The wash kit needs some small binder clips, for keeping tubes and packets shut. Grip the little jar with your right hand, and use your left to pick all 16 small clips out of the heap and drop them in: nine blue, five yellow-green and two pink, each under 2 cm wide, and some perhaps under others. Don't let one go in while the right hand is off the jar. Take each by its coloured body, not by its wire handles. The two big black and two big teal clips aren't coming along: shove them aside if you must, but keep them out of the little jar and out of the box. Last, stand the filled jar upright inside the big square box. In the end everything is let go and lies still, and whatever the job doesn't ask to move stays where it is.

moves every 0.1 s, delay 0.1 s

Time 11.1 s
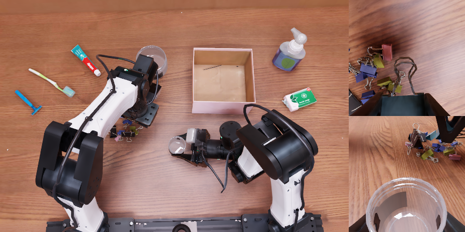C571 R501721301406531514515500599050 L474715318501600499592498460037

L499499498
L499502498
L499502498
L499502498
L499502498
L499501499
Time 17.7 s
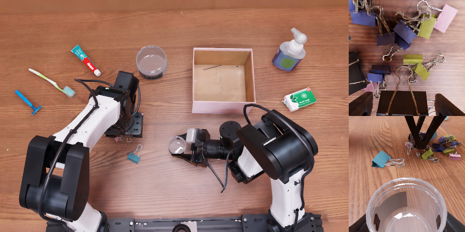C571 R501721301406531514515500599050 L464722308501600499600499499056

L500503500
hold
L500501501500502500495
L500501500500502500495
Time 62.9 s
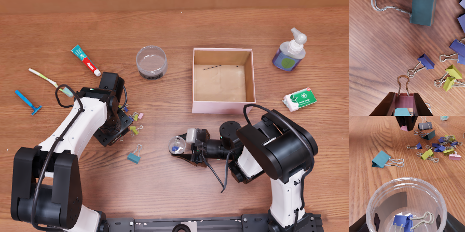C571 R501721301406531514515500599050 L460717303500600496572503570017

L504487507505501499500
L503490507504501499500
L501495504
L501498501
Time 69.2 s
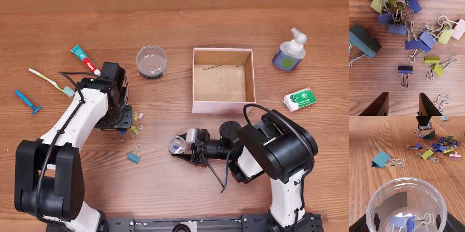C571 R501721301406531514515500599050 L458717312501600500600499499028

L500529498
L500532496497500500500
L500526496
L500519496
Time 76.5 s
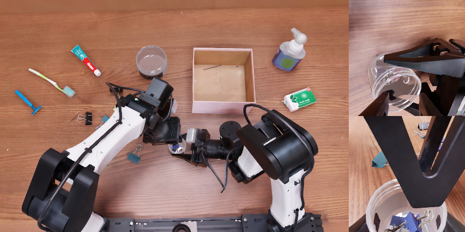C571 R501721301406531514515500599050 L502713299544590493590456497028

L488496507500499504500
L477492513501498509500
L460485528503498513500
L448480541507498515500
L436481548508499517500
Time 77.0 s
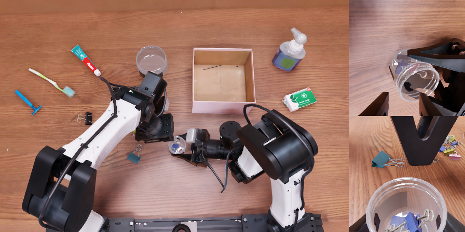C571 R501721301406531514515500599050 L491709303533594491594467504028

L430484549508500519500
L429488548508501520500
L430491546507502520500
L441495537506503519500
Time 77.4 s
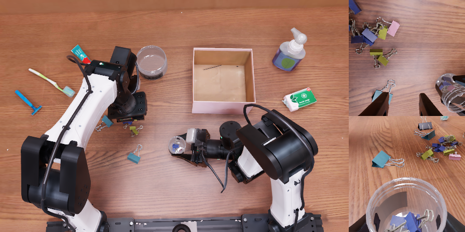C571 R501721301406531514515500599050 L469705317517598495598484509028

L450498530505503518500
L469513518504503513500
L482528511503503508500
L490531504501503505500
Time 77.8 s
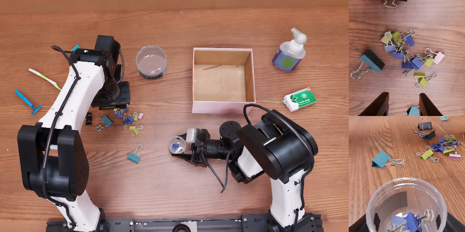C571 R501721301406531514515500599050 L458709325504600501600496507028

L493529496498502503500
L494515498
L495506500
L495502501
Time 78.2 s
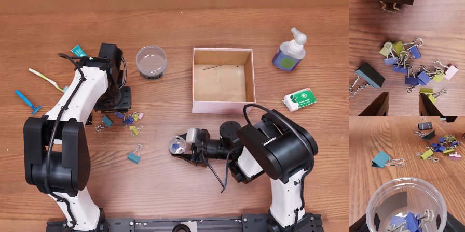C571 R501721301406531514515500599050 L458716324503600498600497507028

L495501501
L495501500
L495501501
L496501500
L497501500
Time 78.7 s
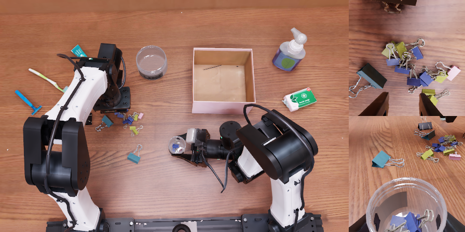C571 R501721301406531514515500599050 L457716324502600499600498506028

hold
hold
hold
hold
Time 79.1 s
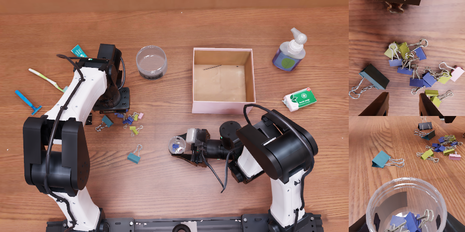C571 R501721301406531514515500599050 L456716324502600499600499506028

hold
L500509501500491500500
L500519502500483500500
L500526500499484500500
L500530497498488500500
L500525496498492500500
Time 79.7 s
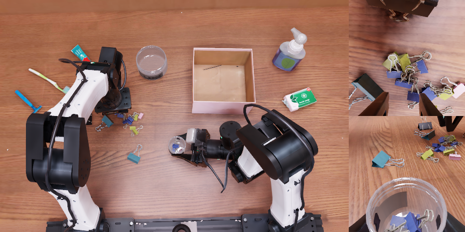C571 R501721301406531514515500599050 L457724325502600501599498516028

L500519496498495500500
L500511497498496500500
L500507498498497500500
L500505499499497500500
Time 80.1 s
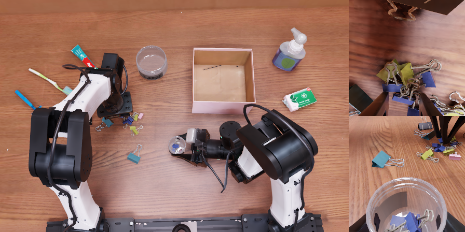C571 R501721301406531514515500599050 L456727324502600500598499518028

L500504499499497500500
L500503499499497500500
L500503499499497500500
L500503499499497500500
L500503499499497500500
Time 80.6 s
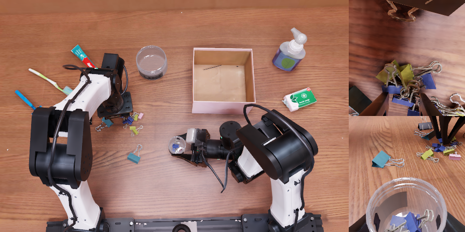C571 R501721301406531514515500599050 L457728324502600500598499518028

L500502499499498500495
L500501499500498500495
L500500500500499500490
L500500500500500500490
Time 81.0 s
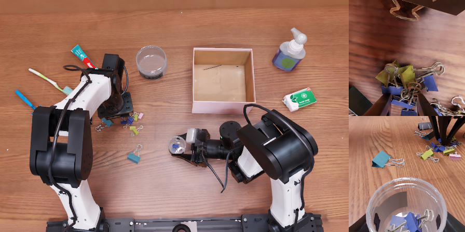C571 R501721301406531514515500599050 L457728324501600499598499521021

L500500500500500500490
L500500500500500500495
L500500500500500500495
L501493506500500500495
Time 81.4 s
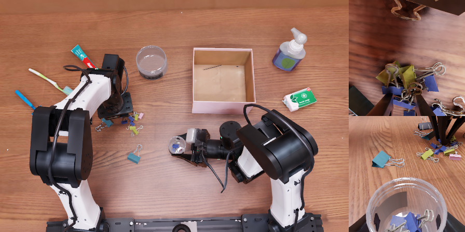C571 R501721301406531514515500599050 L457728324501600499598499521020

L502486513500500500505
L502477514
L503471513
L505469504
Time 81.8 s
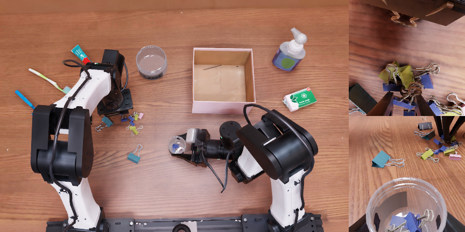C571 R501721301406531514515500599050 L457724325501600495598500521020

L508465499504501500500
L508466498506501500500
L509468500508501499500
L508476501506501499500
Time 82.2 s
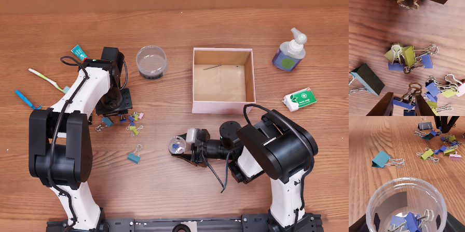C571 R501721301406531514515500599050 L457719323501600497598500522020

L506484499504501500500
L505488498
L505488499
L504488500503501500500
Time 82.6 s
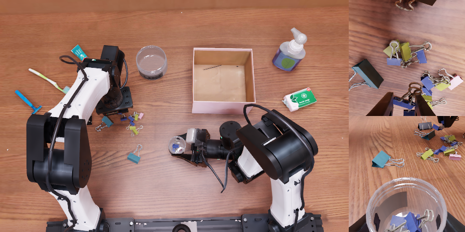C571 R501721301406531514515500599050 L458718323501600497598500522020

L504488500503501500500
L504489500
L502493500
L501498500
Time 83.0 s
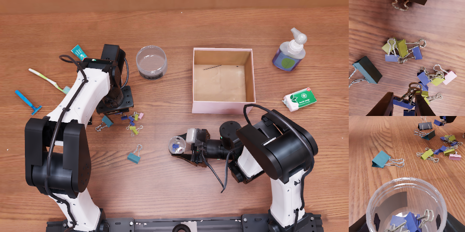C571 R501721301406531514515500599050 L459715323501600500598499521020

hold
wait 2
L511497493499504496500
L521494486499508492500
L539489474499513486500
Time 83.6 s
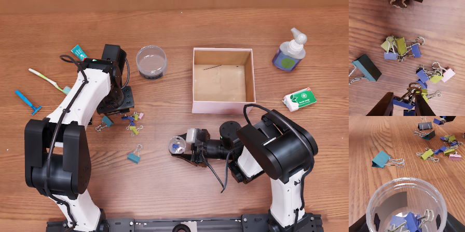C571 R501721301406531514515500599050 L460715321502600499598499519020

L553486466499517482500
L565486459500519478500
L570488455500520476500
L570492456500519476500
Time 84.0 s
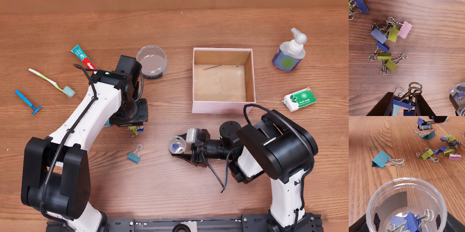C571 R501721301406531514515500599050 L478711308518598497598482502020

L569494460501518476500
L559498469500516478500
L549501476500513480500
L530505486499508486500
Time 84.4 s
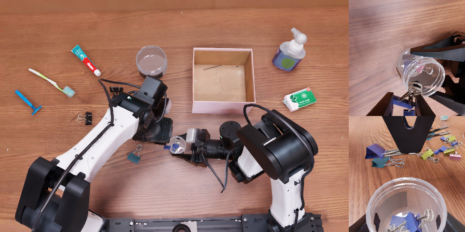C571 R501721301406531514515500599050 L497711299537593496591463482020

L516507491497504492500
L508505496498502495500
L506503499499501496500
L505502498498501497500
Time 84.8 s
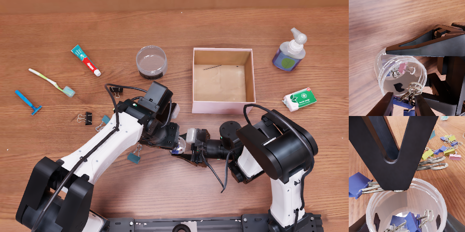C571 R501721301406531514515500599050 L500713297541591495589459480020

L505501499498501497500
L506501499498501497500
L506501499498501497500
L505502500499501497500
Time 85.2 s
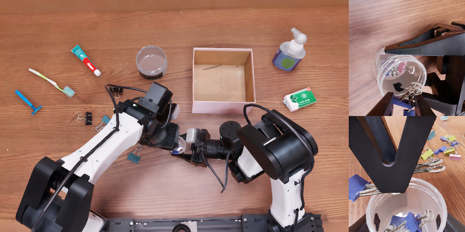C571 R501721301406531514515500599050 L500712297542590494588457480020

L503502500
L501503499
L500504499
L499503499
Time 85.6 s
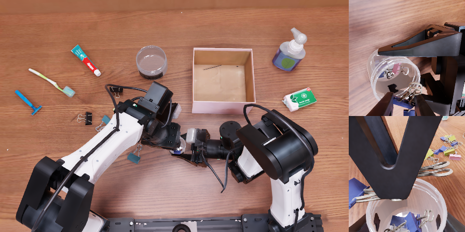C571 R501721301406531514515500599050 L501712297544590493587456480020

L499502500
hold
hold
L499501500500500500514
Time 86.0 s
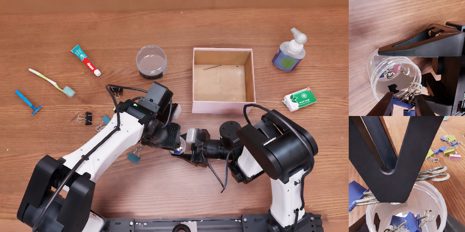C571 R501721301406531514515500599050 L501713297544590493587456480020

L499501500500500501506
hold
hold
hold
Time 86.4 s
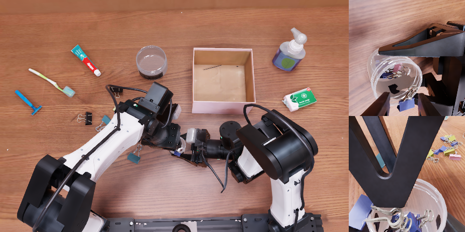C571 R501721301406531514515500599050 L501713296544590493587456480026

hold
hold
L489495510504506504500
L479491518507512507500
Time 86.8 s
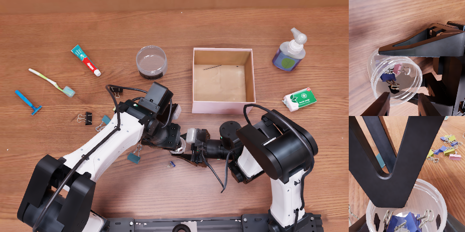C571 R501721301406531514515500599050 L500713296543590492588457479026

L465485537512521511500
L454480553516526512500
L443481563518532514500
L436483565518537516500
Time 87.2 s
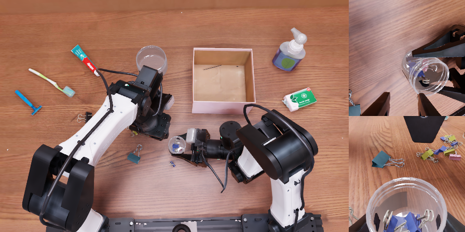C571 R501721301406531514515500599050 L487708308530595491586469460026

L435488563516539518500
L436492559513539519500
L446496549510536518500
L454498540508533516500
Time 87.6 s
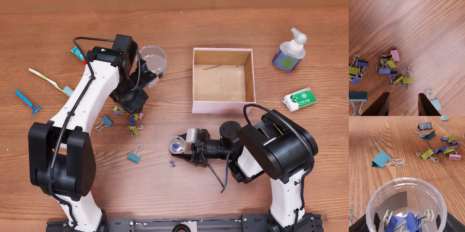C571 R501721301406531514515500599050 L467706328511599495571489431026

L470513524505523511500
L482528513503514507500
L490531505501507504500
L493529497498504503500
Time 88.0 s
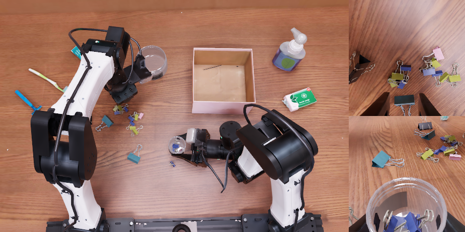C571 R501721301406531514515500599050 L461712335502600499557498418026

L494516498
L495507499
L495502500
L496502500
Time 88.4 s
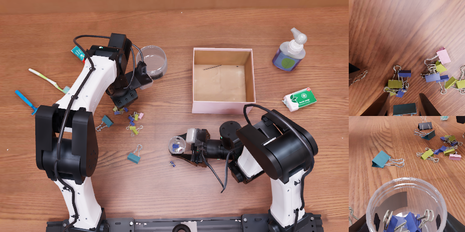C571 R501721301406531514515500599050 L460716334501600498556497417026

L496502500
L496502500
L496501500
L497500500
L498500501
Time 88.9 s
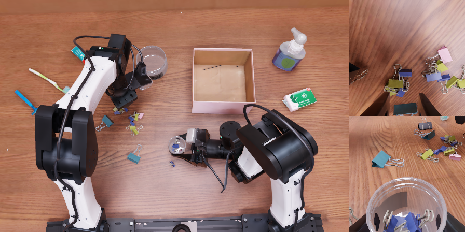C571 R501721301406531514515500599050 L460716334500600498556498417026

hold
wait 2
L499511500500509500500
L499521499500518500500
L498529496498517500500
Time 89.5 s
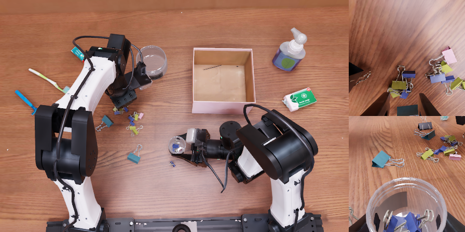C571 R501721301406531514515500599050 L460718336501600500551500414026

L499532494497511500500
L500526496498506500500
L500519496499503500500
L501510497
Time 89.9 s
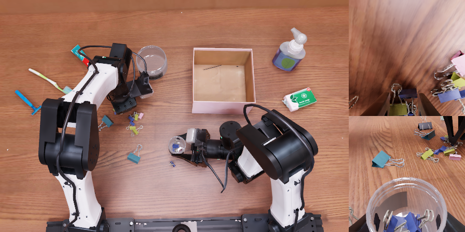C571 R501721301406531514515500599050 L459728335500600498542498409026

L500506498
L500503498
L501503499
L501502498
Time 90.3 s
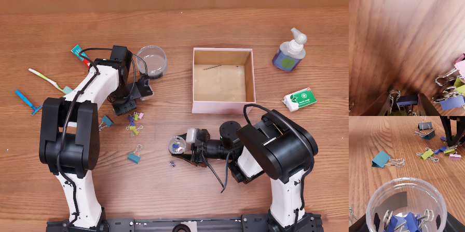C571 R501721301406531514515500599050 L459729335500600498542498409026

L501502499
L501502499
L501502499
L501501499499500500495
L501501499499500500495
L501501499499500500490
L501501499499500500490
L501501499499500500491
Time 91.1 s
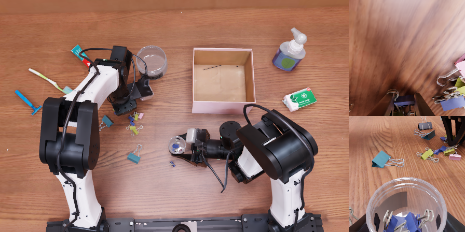C571 R501721301406531514515500599050 L459729335500600498542499409019

L501501499499500500495
L500501500500500499495
L501494507500500499495
L503487512499500500505
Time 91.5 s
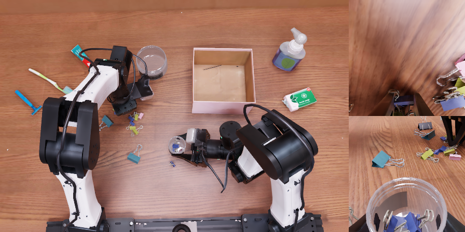C571 R501721301406531514515500599050 L459729335500600498542498409018

L503477512
L503468512504500499500
L505463505505500499500
L507459499506499499500
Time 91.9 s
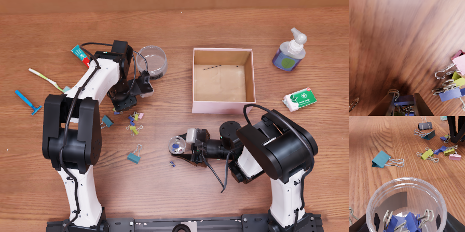C571 R501721301406531514515500599050 L459726335499600492542493409018

L508460497507499498500
L509462499509499498500
L507471499508499498500
L505479498505499499500
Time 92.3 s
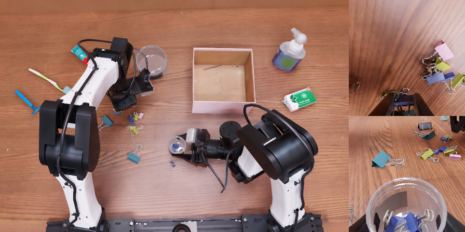C571 R501721301406531514515500599050 L460719333499600494541495409018

L504483498504499499500
L504483499504499499500
L504484500505499499500
L504484500505499499500
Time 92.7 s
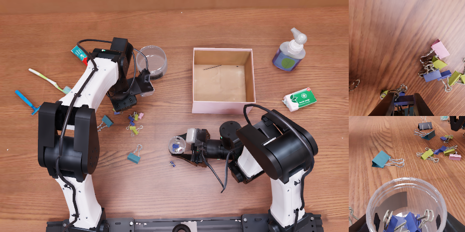C571 R501721301406531514515500599050 L460718333499600495541496409018

L504485501504499499500
L502490502503499499500
L501496501
hold
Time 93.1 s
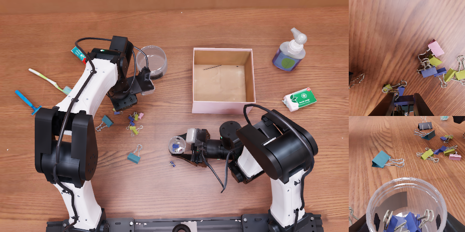C571 R501721301406531514515500599050 L461715333500600498542498409018

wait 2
L491499507
L481499513
L467501524
L454505534
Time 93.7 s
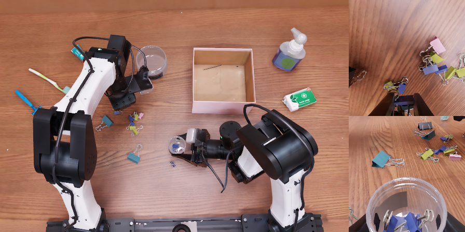C571 R501721301406531514515500599050 L457713336501600500544499410018

L453524532499503500500
L457541527497504501500
L472547516496505501500
L484546512497505500500
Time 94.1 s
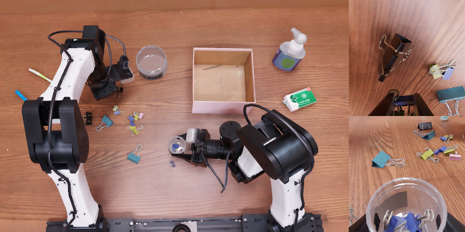C571 R501721301406531514515500599050 L443722345501600499545499411018

L492533506498504500500
L495526501497504500500
L495521498497503500500
L495520496496502500500
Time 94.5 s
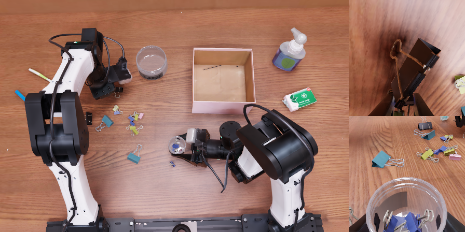C571 R501721301406531514515500599050 L443724347501600501543501410018

L495520495495502500500
L495519495495501500500
L495519495495501500500
L495519495496501500500
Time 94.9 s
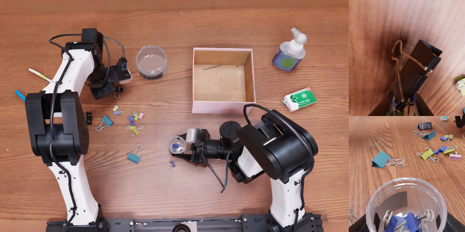C571 R501721301406531514515500599050 L443725347501600500543500410018

L496515496497501500500
L497508498
L499503500
hold
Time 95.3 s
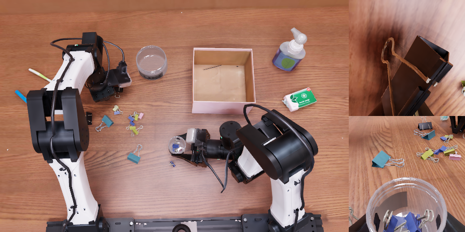C571 R501721301406531514515500599050 L442729345501600498542497409018

hold
L500501500500500500514
L500502500500500500509
hold
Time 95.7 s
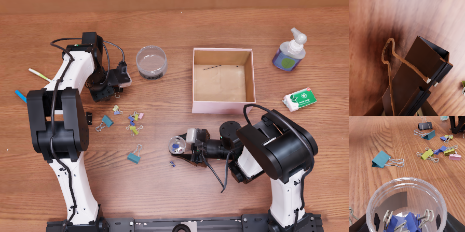C571 R501721301406531514515500599050 L442729346501600498542498409029

hold
L500501498
L500501498
L500501498
L500493505
L499485511
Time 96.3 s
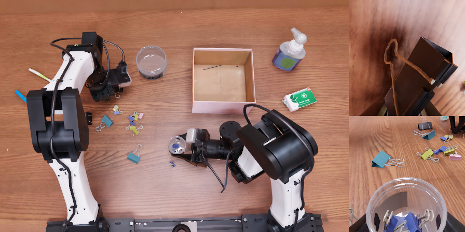C571 R501721301406531514515500599050 L442729346501600498542498409027

L499471513
L499457514503500501500
L500448512505500501500
L500446511506500501500
